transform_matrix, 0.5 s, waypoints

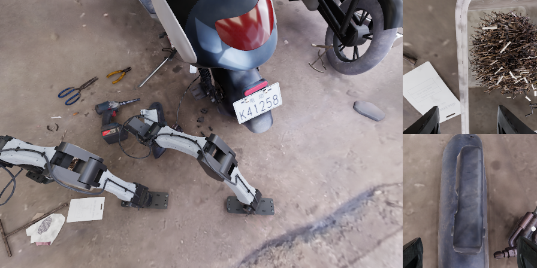R 304 210 125, 66 15 -74, 24 -97 2, 76. L 61 554 160, 0 -1 -100, 93 -37 1, 48. Camera -138 -30 951, 45 3 -89, 5 -100 -1
right matrix: 0.717 0.237 0.656 0.304 0.185 -0.971 0.148 0.210 0.672 0.015 -0.740 0.125; gripper: 0.076
left matrix: 0.369 0.930 0.002 0.061 0.929 -0.369 -0.014 0.554 -0.012 0.007 -1.000 0.160; gripper: 0.048

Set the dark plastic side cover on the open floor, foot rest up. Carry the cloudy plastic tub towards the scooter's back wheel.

right matrix: 0.705 0.186 0.684 0.360 0.143 -0.982 0.120 0.228 0.695 0.014 -0.719 0.081; gripper: 0.075
left matrix: 0.385 0.923 0.003 0.062 0.923 -0.385 -0.010 0.560 -0.008 0.006 -1.000 0.091
